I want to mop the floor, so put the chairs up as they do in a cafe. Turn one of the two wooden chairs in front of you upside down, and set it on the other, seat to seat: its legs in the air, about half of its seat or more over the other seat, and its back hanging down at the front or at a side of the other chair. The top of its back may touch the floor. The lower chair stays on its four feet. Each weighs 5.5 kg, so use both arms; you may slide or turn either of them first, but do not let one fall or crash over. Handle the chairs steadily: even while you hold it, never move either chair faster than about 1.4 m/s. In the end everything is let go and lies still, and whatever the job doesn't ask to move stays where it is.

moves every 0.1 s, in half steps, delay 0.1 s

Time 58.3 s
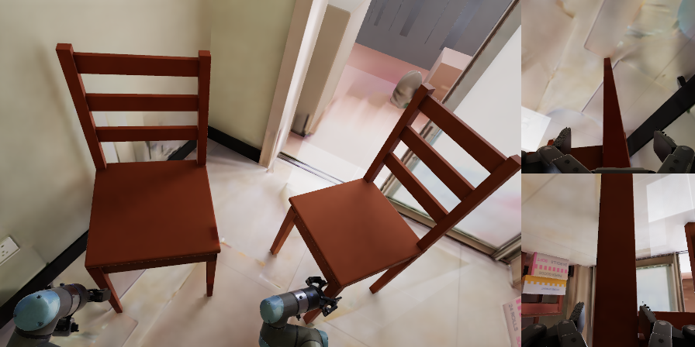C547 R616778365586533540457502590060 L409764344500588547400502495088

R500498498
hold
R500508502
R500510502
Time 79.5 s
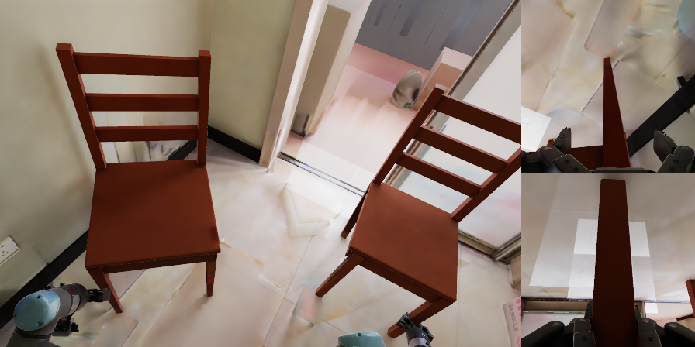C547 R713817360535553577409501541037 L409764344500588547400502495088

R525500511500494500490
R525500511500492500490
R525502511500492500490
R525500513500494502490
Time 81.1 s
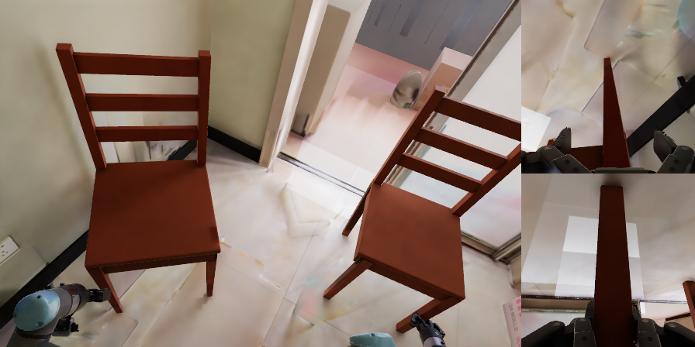C547 R726817363527553580405501532036 L409764344500588547400502495088

R500500500500500500490
R470510481500508502490
R476508485
R477508485498506500490
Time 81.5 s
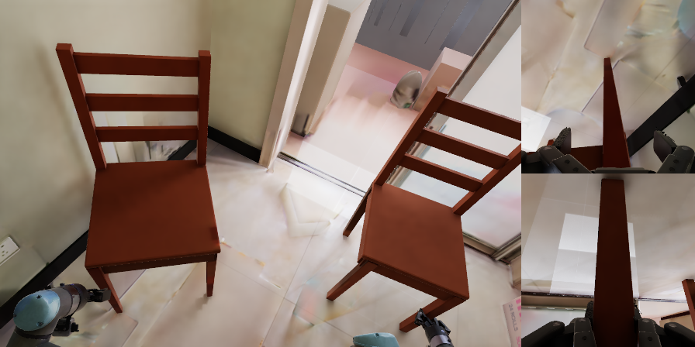C547 R726816364527553580405501532036 L409764344500588547400502495088

R496506496
R489508493
R487508492
R492508495
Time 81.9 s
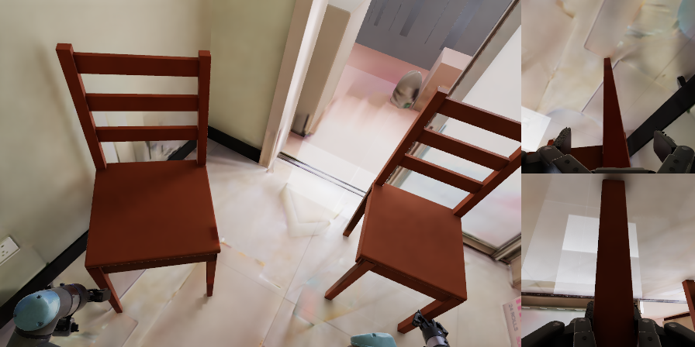C547 R725816363528553580405501532036 L409764344500588547400502495088

R498508498
R498508498
R498508498500500502514
R498508498500500502505
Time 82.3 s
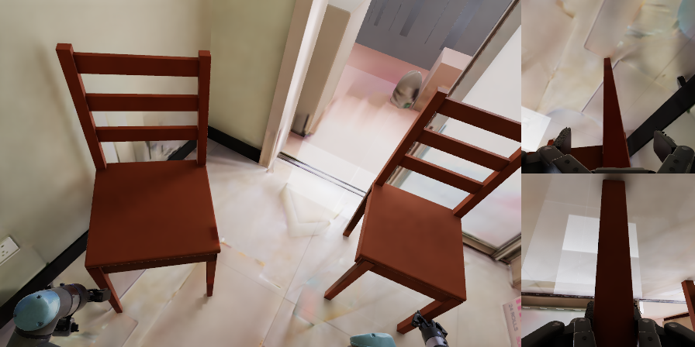C547 R725816363528553580405501532036 L409764344500588547400502495088

R498506496500500502525
R499506494498500502520
R491490471498500502540
R485472452498502502529
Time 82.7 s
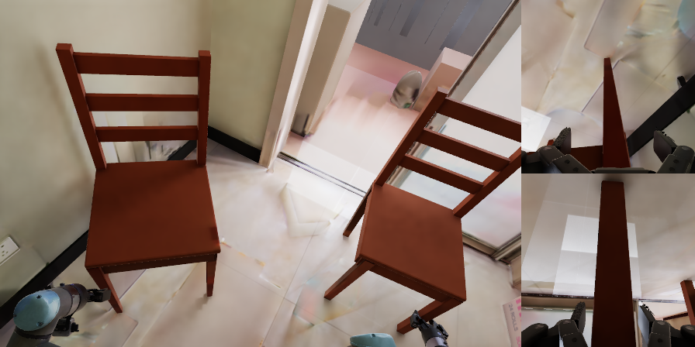C547 R724816362527553580405501532062 L409764344500588547400502495088

R464450428493508505525
R448442422487514509512
R413446452472530517500
R393456488461544524500
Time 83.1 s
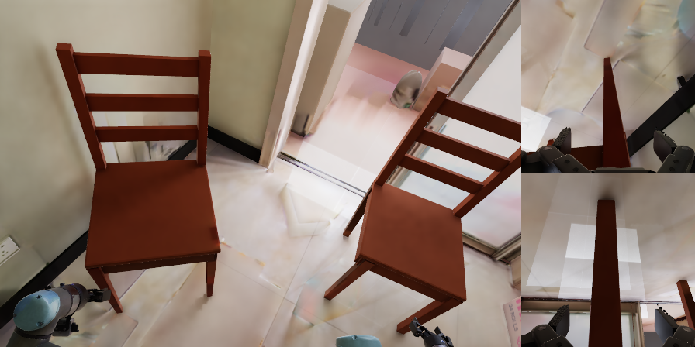C547 R716806349531560574408499539087 L409764344500588547400502495088

R367462523459552526500
R360462529461550522500
R354462532468546517500
R352462532470546515500
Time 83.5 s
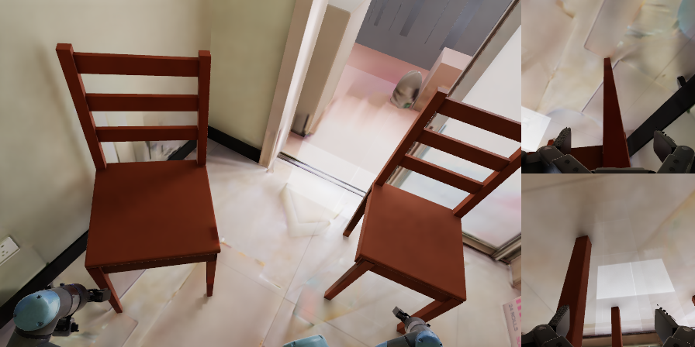C547 R691798354539580545425500566087 L409764344500588547400502495088

R354460528475544509500
R352460528477544505500
R352462524480542502500
R351462521482542498500
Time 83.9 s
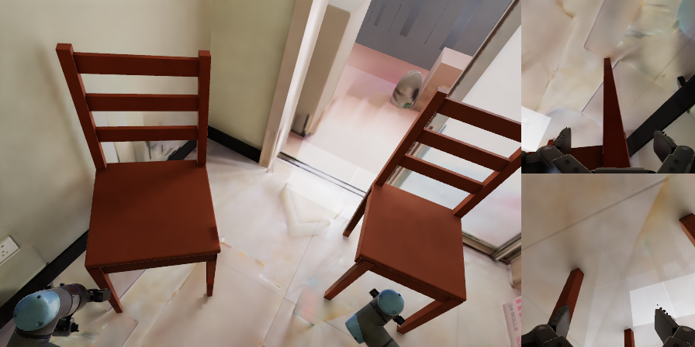C547 R664791359545587521446508584087 L409764344500588547400502495088

R358464524487540494500
R366466527489538491500
R383470535491538487500
R395472540494538485500
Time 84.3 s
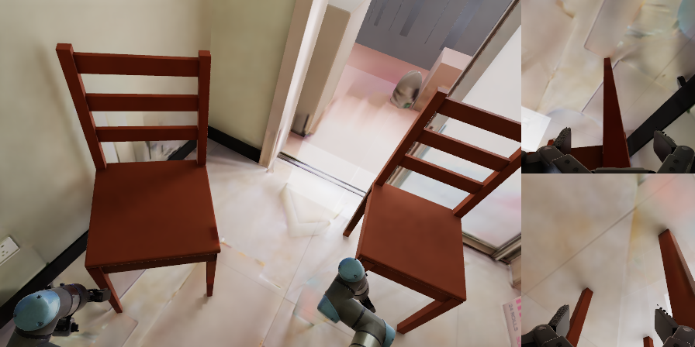C547 R640785363552586502469516594087 L409764344500588547400502495088

R416474551498538480500
R429474558501538476500
R452478567503538470500
R468478573504540468500
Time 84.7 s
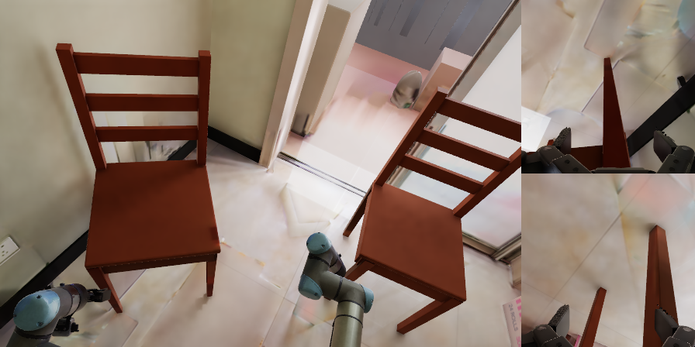C547 R626779373562578489495519598087 L409764344500588547400502495088

R493482578506540464500
R509482580508542461500
R526486573511538459500
R531488568511534459500
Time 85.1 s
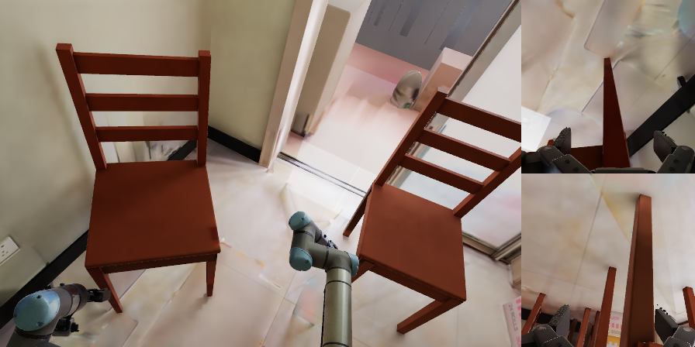C547 R627776387574562475524511597087 L409764344500588547400502495088

R532494554508526467500
R527496545507520473500
R515500524504510486500
R507502513501504494500
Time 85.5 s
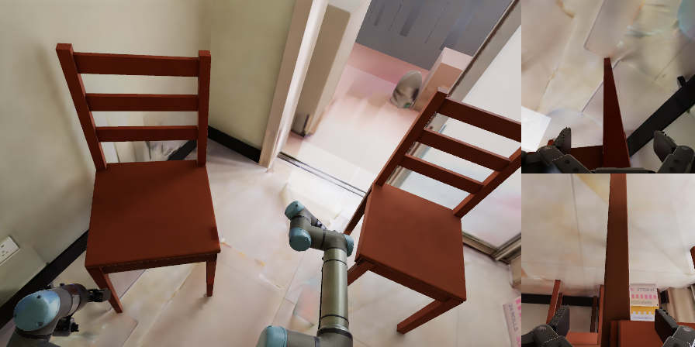C547 R632774395580550467538500592087 L409764344500588547400502495088

R500504502
hold
R500504502
R500504502
